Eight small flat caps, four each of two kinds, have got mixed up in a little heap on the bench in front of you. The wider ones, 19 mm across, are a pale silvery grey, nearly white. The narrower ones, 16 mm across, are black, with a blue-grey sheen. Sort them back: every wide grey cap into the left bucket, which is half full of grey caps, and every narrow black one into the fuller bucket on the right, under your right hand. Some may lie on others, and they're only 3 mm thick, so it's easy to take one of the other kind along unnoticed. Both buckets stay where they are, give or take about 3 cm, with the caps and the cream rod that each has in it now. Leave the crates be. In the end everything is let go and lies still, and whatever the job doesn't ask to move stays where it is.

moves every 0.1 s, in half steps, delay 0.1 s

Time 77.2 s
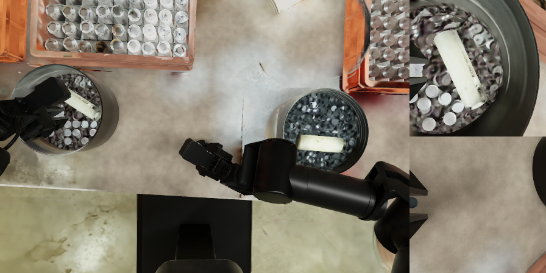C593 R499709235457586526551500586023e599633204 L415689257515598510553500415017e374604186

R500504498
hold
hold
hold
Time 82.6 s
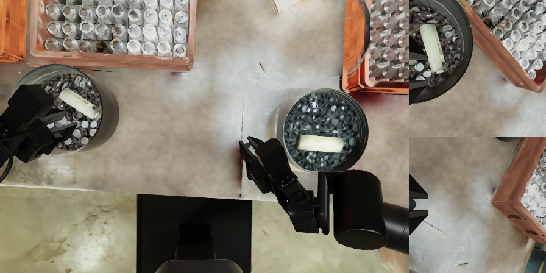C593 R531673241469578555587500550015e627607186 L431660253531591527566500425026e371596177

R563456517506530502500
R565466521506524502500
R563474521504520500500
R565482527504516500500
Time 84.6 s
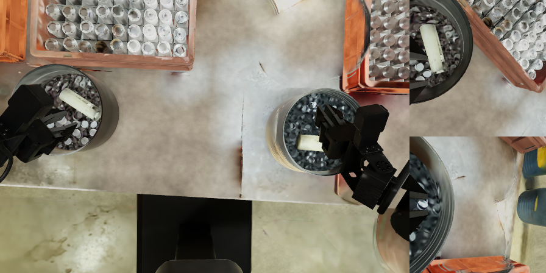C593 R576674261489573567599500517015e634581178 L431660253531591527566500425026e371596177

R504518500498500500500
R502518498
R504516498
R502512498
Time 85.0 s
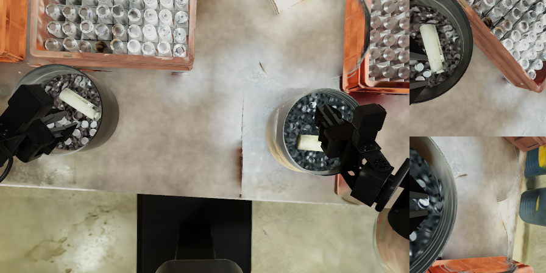C593 R577677261489574567599500517015e633583178 L431660253531591527566500425026e371596177

R502506498
hold
hold
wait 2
R500502498498500500516
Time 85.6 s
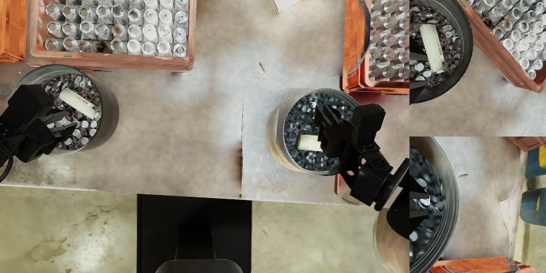C593 R577678261488574566599500517015e633584178 L431660253531591527566500425026e371596177

R500502498498500500516
R500500500500500500512
hold
hold
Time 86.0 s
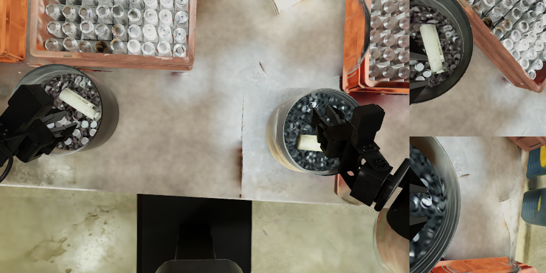C593 R577678261488574566599500517029e633583178 L431660253531591527566500425026e371596177

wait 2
R498492500
R496484500
R466450492
R437422483
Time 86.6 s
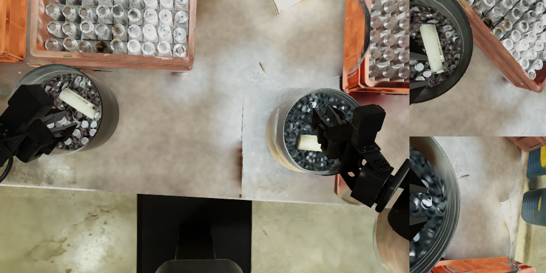C593 R576676260489575566599500517029e633582178 L431660253531591527566500425026e371596177

R421418480
R423430479
R452460490
R478484499
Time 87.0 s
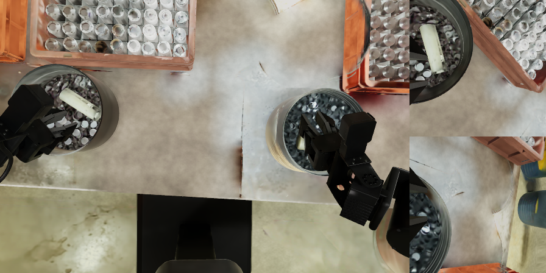C593 R563663256489575566599499517029e634580179 L431660253531591527566500425026e371596177

R498498502
hold
hold
hold
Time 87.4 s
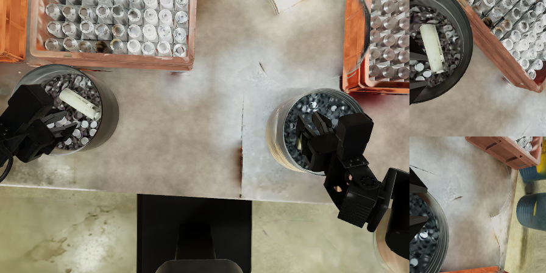C593 R562662256489574566599500517029e633581179 L431660253531591527566500425026e371596177

hold
hold
hold
hold
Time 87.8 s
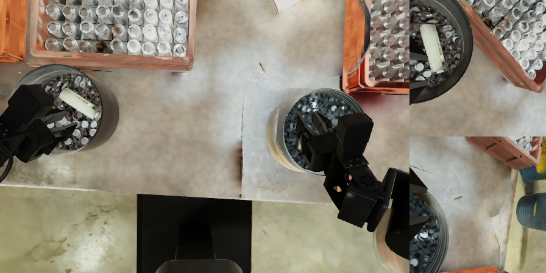C593 R562662256489574566599500517029e633581179 L431660253531591527566500425026e371596177

hold
hold
hold
hold
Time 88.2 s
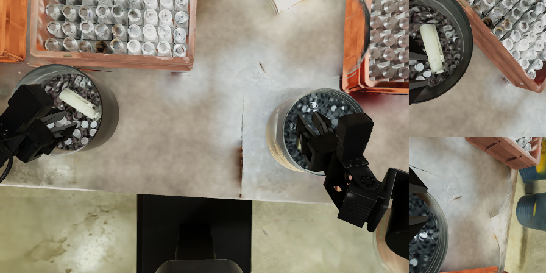C593 R562662256489574566599500517029e633581179 L431660253531591527566500425026e371596177

done
